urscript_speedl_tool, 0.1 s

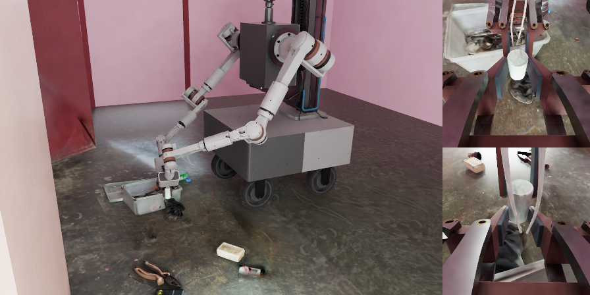R -251 837 1677, 18 56 -81, -98 0 -22, 27. L -246 808 1654, -16 68 72, 97 -2 23, 27. Base. Camera 955, 0 34 94, 100 0 0

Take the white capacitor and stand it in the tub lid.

speedl(in_tool([0.000, 0.000, 0.000, 0.00, 0.00, 0.00]), a=5) # right
rq_move(255) # right
speedl(in_tool([0.002, -0.002, 0.003, 0.00, 0.00, 0.00]), a=5) # left
rq_move(120) # left
set_base([0.000, 0.000, 0.00])
